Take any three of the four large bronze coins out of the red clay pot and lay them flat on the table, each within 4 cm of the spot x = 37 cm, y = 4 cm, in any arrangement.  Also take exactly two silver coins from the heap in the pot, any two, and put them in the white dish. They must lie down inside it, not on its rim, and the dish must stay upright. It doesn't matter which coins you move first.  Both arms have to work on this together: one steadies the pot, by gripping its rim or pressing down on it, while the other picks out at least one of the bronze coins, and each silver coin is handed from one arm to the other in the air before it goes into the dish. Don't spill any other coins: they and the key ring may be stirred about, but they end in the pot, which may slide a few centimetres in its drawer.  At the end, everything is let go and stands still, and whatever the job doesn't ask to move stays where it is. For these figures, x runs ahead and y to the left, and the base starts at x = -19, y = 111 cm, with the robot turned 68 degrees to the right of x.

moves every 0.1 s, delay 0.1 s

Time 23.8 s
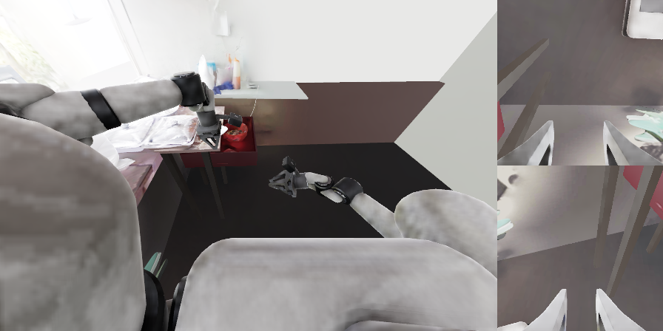C546 R521618344412542524526500597019e606587254 L469586363507600501505501400034e422525286

B519498500
B519499500
B519499500
B519499500
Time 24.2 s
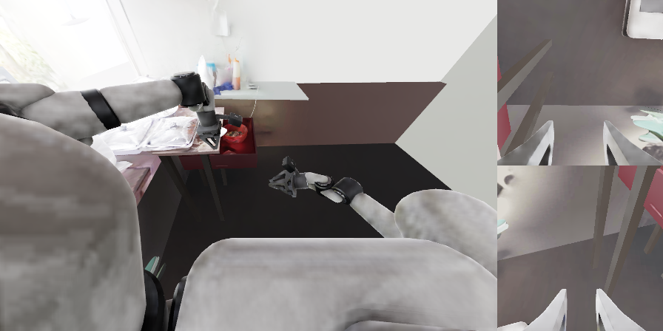C545 R520621342412542523526500597019e606589252 L469589361507600501505501400034e422528284

B519498500
B519498500
B519498500
B519498500
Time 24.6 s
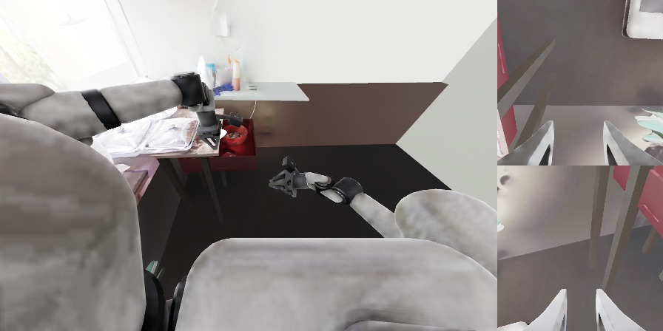C546 R521616344412542524526500597019e606584253 L469584363507600501505501400034e422523286

B519499500
B519499500
B519499500
B519498500
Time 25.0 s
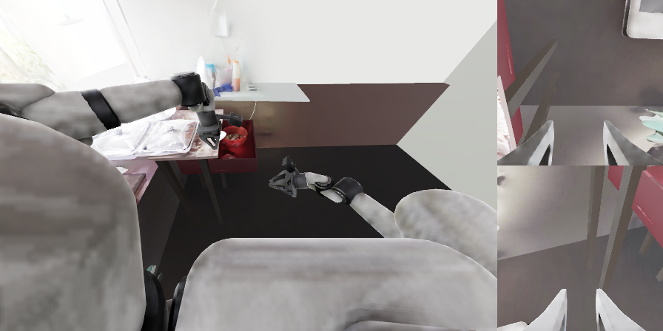C546 R521620343412542523525500597019e606588253 L469588362507600501505501400034e423527285

B519498500
B519498500
B519498500
B519499500
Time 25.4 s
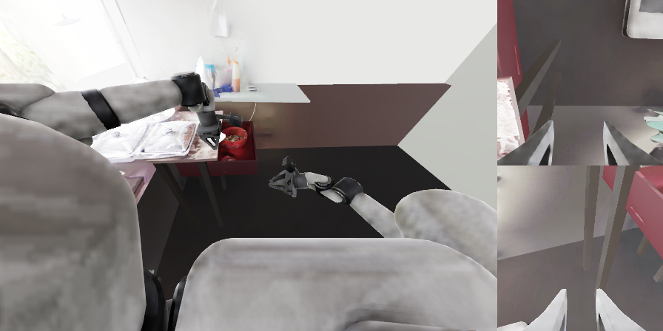C546 R521623341412542523525500597019e606591251 L469591360507600501505501400034e422530283

B519499500
B519499500
B519498500
B519498500
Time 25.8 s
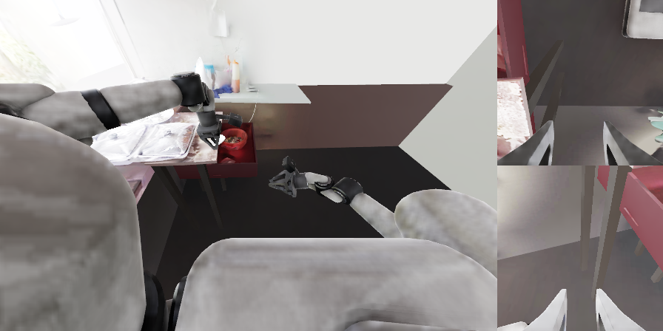C545 R521616343412542524526500596019e606584252 L469584363507600501504501400034e422523286

B519498500
B519498500
B519499500
B519499500
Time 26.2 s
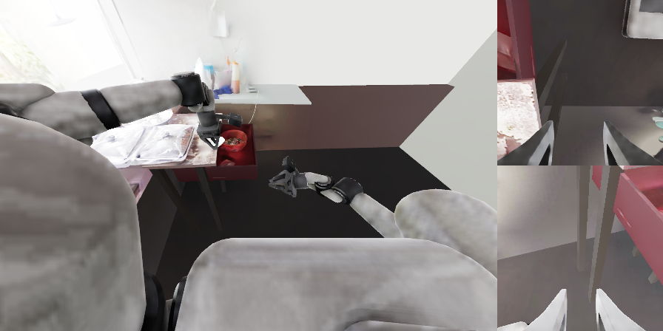C546 R520618344412542523525500597019e605586254 L468586362507600501505501400034e421525285

B519499500
B519498500
B519498500
B519498500
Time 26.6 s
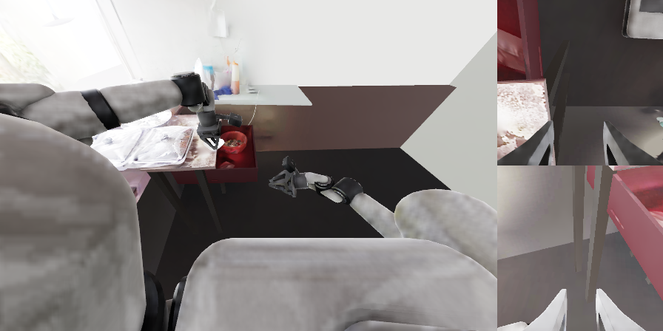C545 R520617344412542523525500597019e606585254 L468585362507600501506501400034e422524285

B519498500
B519499500
B520499500
B520499500
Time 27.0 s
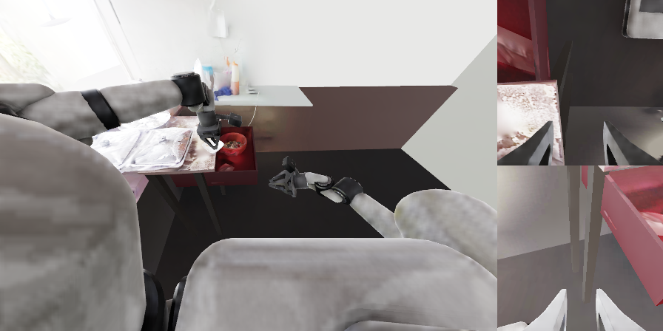C546 R520615343413542525527500596019e604583251 L468583362507600501503501400034e421522286

B520499500
B519498500
B519498500
B519498500
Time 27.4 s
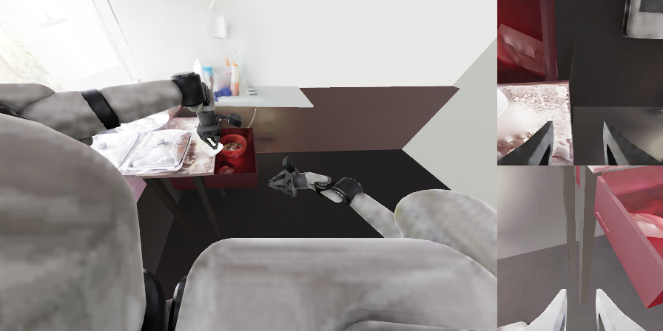C546 R521620341413542525527500596019e605588249 L470588361507600501503501400034e422527285

B519498500
B519499500
B519499500
B519499500
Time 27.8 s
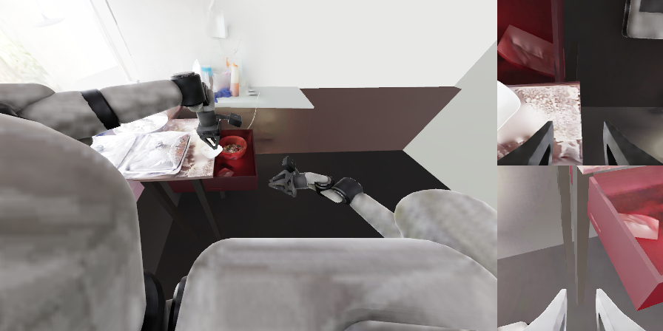C546 R521620343412542523525500597019e607588254 L469588362507600501506501400034e423527285

B519498500
B519498500
B519498500
B519498500
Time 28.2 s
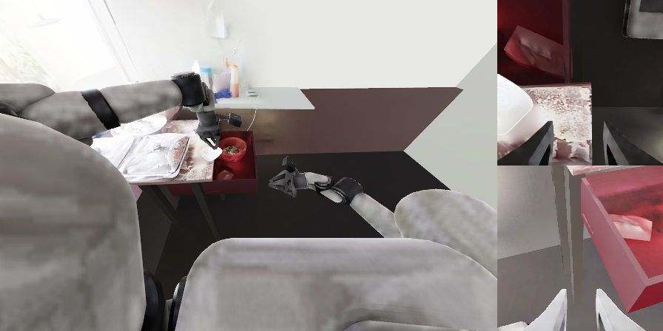C546 R517620346412542524526500597019e602588255 L465588365507600501504501400034e418527288

B519499500
B519499500
B519499500
B519498500
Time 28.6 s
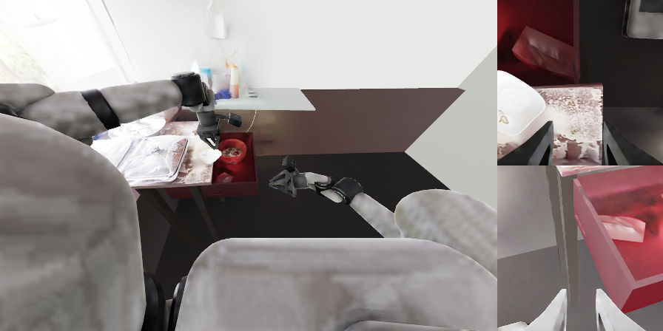C546 R520619344412542524526500597019e604588254 L468587363507600501505501400034e421526287

B519498500
B519498500
B519498500
B519499500
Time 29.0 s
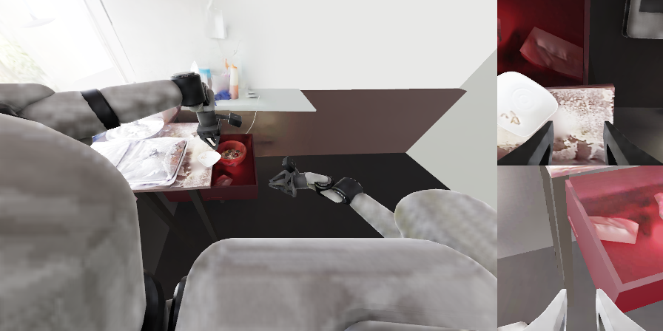C546 R522619344412542523525500597019e607587254 L470587363507600501505501400034e423526286

B519499500
B519499500
B519498500
B519498500
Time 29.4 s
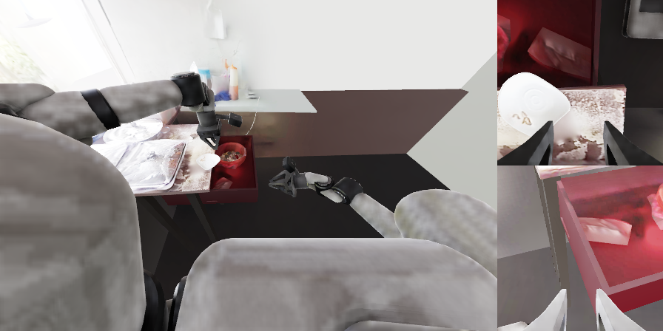C546 R523619341413542525527500596019e607587249 L472587361507600501503501400034e424526285

B519498500
B519498500
B519499500
B519499500
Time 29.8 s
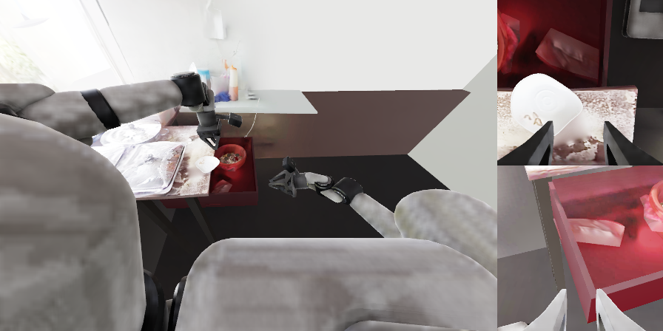C545 R522617342412542523526500597019e607585252 L470585361507600501505501400034e423524284

B519499500
B519498500
B519498500
B519498500
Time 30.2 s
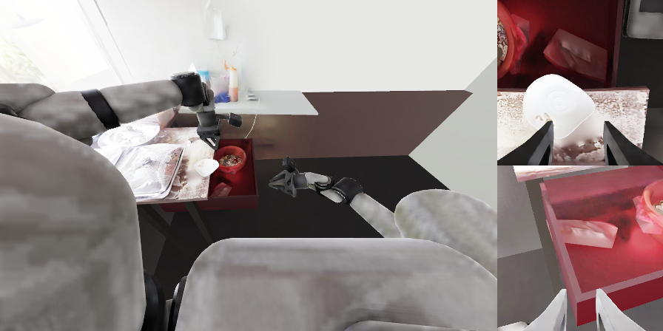C546 R521618343412542524526500597019e605587252 L469587362507600501504501400034e422525286

B519498500
B519499500
B519499500
B519499500
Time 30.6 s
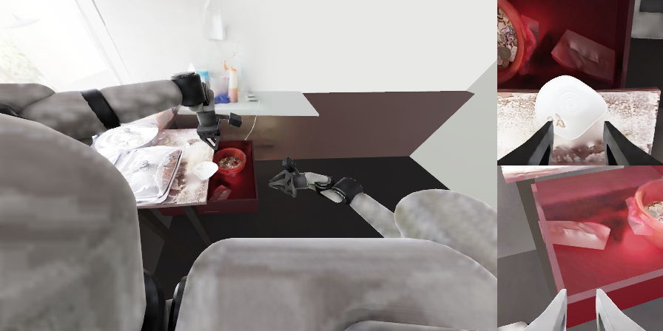C546 R518618345412542523526500597019e604586254 L467586363507600501505501400034e420525287

B519498500
B519498500
B519498500
B519498500
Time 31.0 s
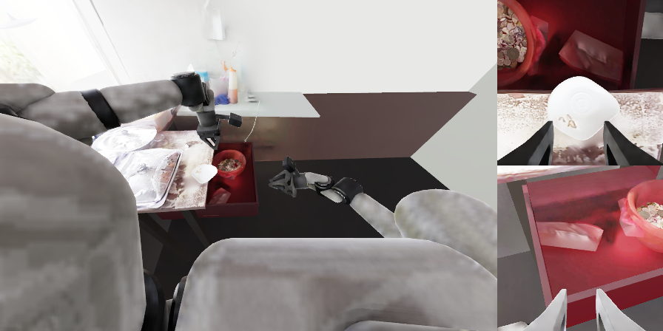C545 R517618342412542523525500597019e602586252 L465586361507600501505501400034e418525284

B519499500
B519499500
B519499500
B519499500
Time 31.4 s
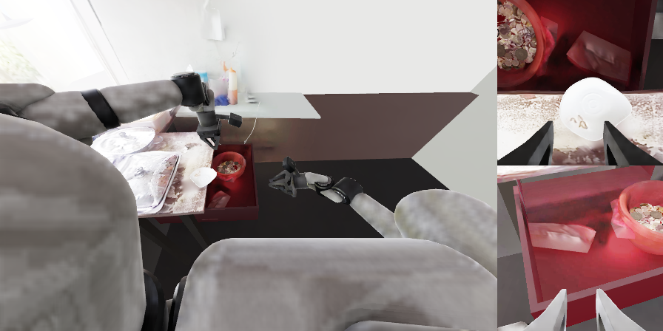C545 R518617341412542523526500597019e603586250 L466585360507600501505501400034e419524283

B519498500
B519498500
B519498500
B519498500
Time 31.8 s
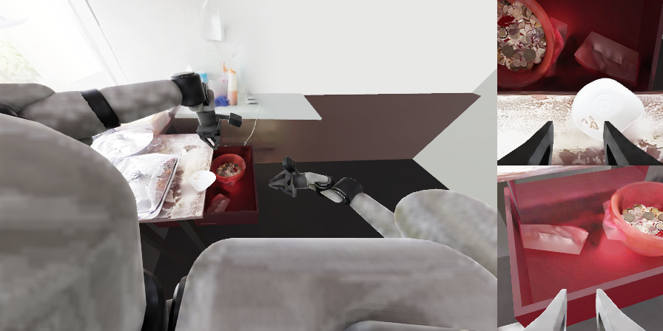C546 R522622343412542523525500597019e607590253 L470590361507600501505501400034e423529284

B519499500
B519499500
B519499500
B519498500
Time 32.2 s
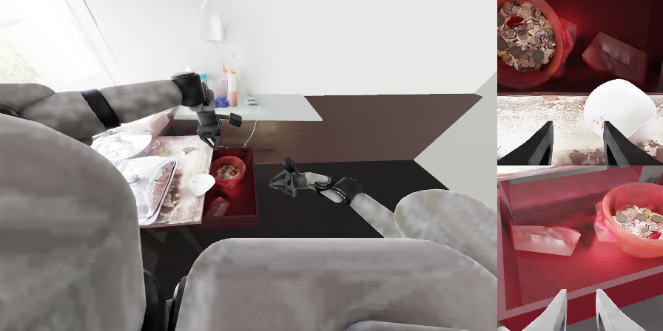C545 R522619345412542523525500597019e608587255 L470587363507600501505501400034e424526286

B519498500
B519498500
B519498500
B519499500
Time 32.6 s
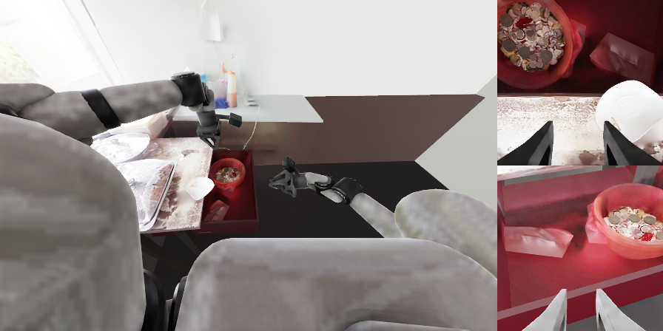C545 R524618343412542523525500597019e609586252 L472586361507600501505501400034e425525285

B519499500
B519499500
B519498500
B519498500
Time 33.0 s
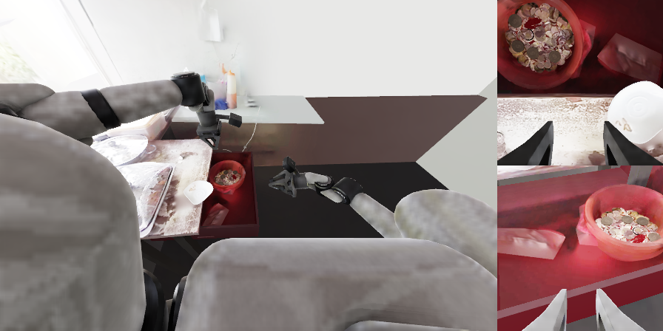C546 R521618345413542525527500596019e605586253 L470586364507600501504501400034e422525288

B519498500
B519498500
B519499500
B519499500
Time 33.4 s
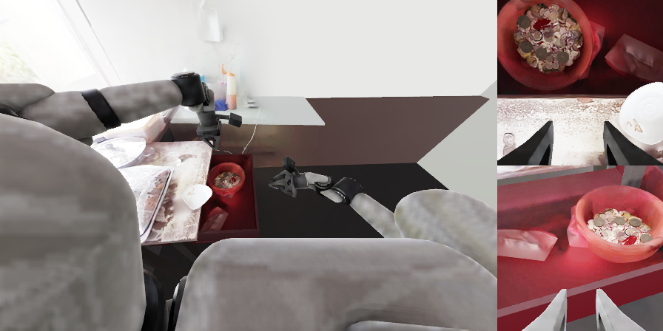C545 R520616341412542523525500597019e606584251 L468584360507600501505501400034e422523283

B519499500
B519498500
B520498500
B520498500
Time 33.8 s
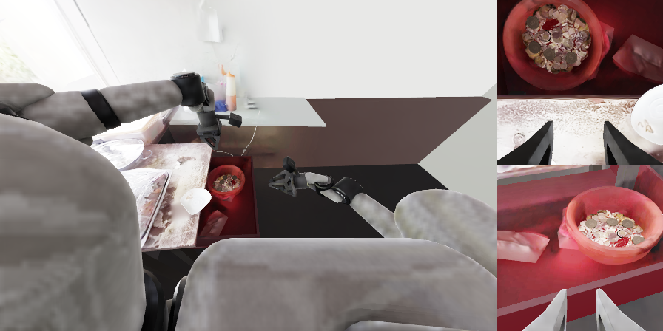C545 R521619343412542523525500597019e606587252 L469587361507600501505501400034e422525284

B520498500
B519499500
B519499500
B519499500
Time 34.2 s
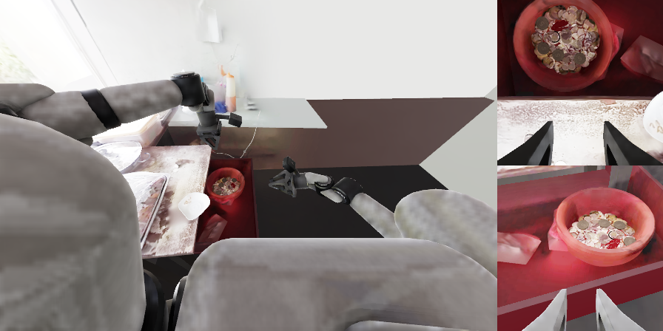C546 R520619343412542522524500597019e606587254 L468587361507600501506501400034e422526284

B519498500
B519498500
B519498500
B519498500
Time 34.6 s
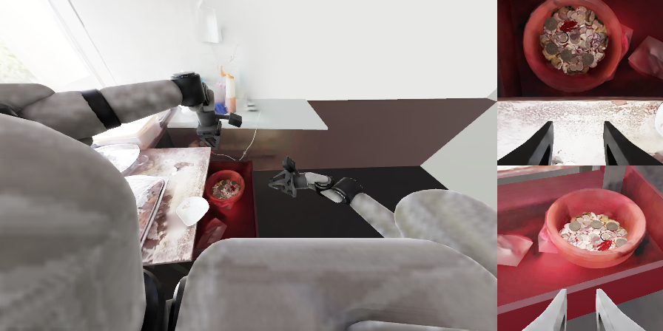C545 R520622339412542523525500597019e606590249 L469590358507600501505501400034e422529281

B519499500
B519499500
B519499500
B519499500
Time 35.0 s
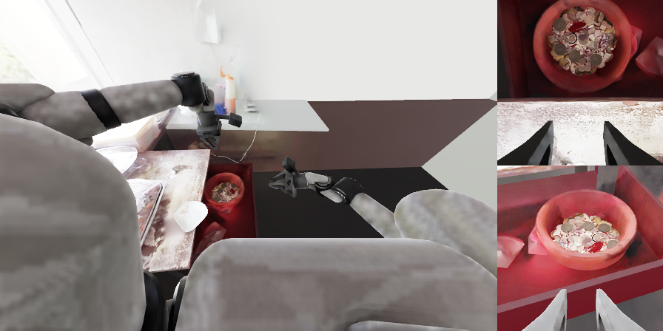C546 R522619339412542523525500597019e607588248 L470588357507600501505501400034e423526281

B519498500
B519498500
B519498500
B519498500
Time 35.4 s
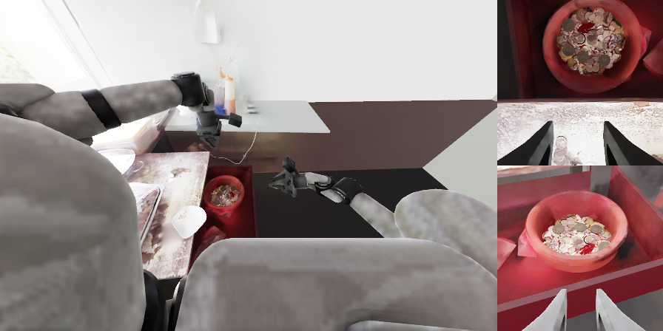C546 R520618342412542524526500597019e604586251 L468586361507600501504501400034e421525284

B519499500
B519499500
B519499500
B519498500
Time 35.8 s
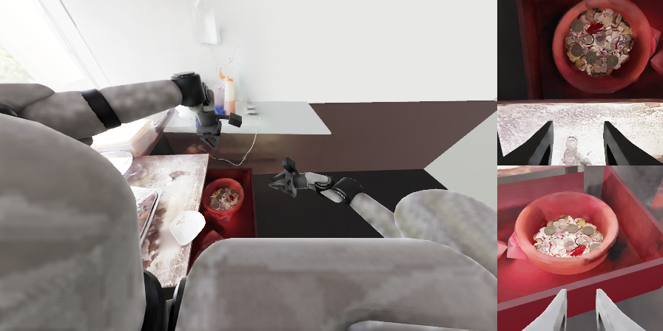C546 R519617337412542523525500597019e605586247 L467586355507600501505501400034e421524278

B519498500
B519498500
B519498500
B519498500
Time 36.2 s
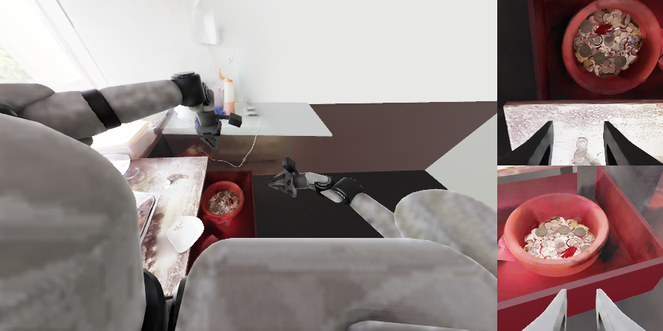C546 R522618338412542523526500597019e607586248 L470586357507600501505501400034e424525280

B519499500
B514499500
B509499500
hold
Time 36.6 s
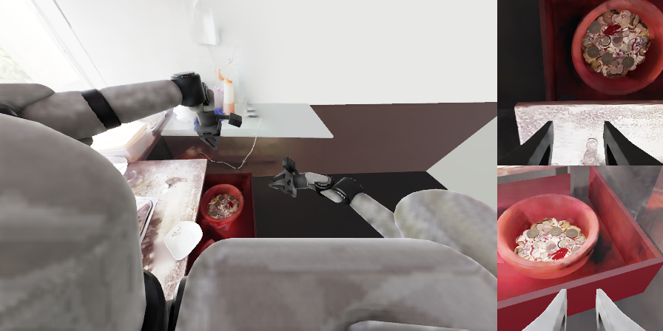C546 R523623339412542524526500597019e608591248 L471591358507600501504501400034e424530281

hold
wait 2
R491506495499503498500 L502514495499500501500
R481512490498506496500 L503528491499499502500
R474513486498506495500 L504538488
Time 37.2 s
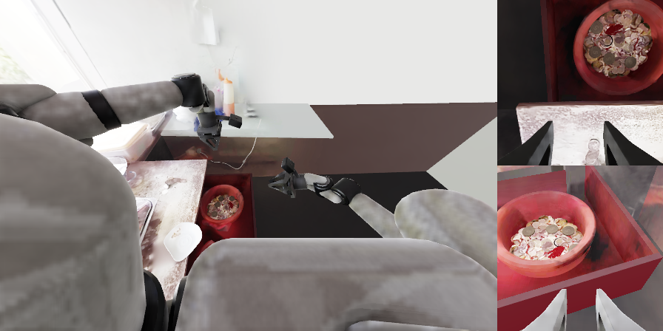C544 R517621342415546527531501595019e605586254 L470592361506600500505500400034e422526287

R482507491499504497500e497501502 L504527490
R484508493499505496500e497500504 L503525492500498501500
R481511492499507494500 L503529492501497502500
R476512489499507495500 L505537487500498502500
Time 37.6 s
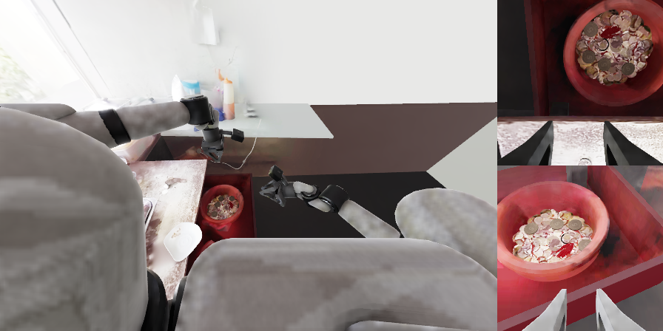C544 R511626338420552531537501593019e603588254 L471601359504600501508501400034e422530287

R482504493500505498500 L505528489
R484507493499505497500e492504505 L504524492500499502500
R480510491499507495500e489505507 L503527493
R474511488499507495500 L505536488500499502500
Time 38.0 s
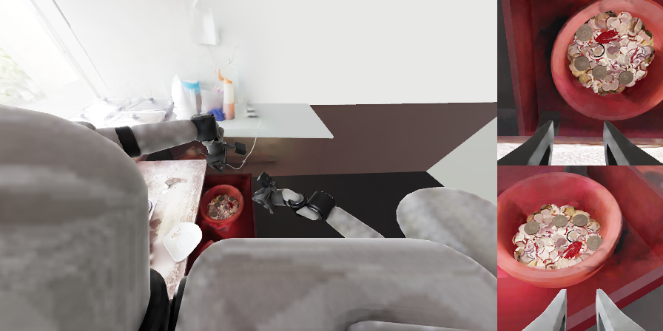C544 R501631332426556537546502589019e598592254 L473614354502600501509501400034e423537288

R485507496500505496500 L503528488
R484508496499505497500 L503526491500498501500
R482513494499507495500 L502528493501498502500
R477514490498506496500e479511504 L504533489
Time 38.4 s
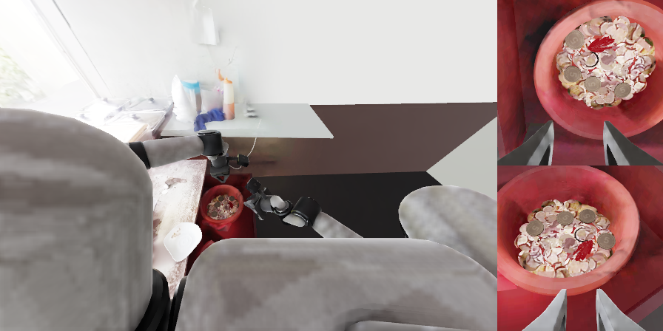C544 R495635331432561541552500586019e592596255 L474623351501600501510501400034e424542289

R482509493499505497500e485506505 L503528489498498501500
R490511500500503498500 L499513497
R491511503 L498504501
R492511503500501499500 L497500502
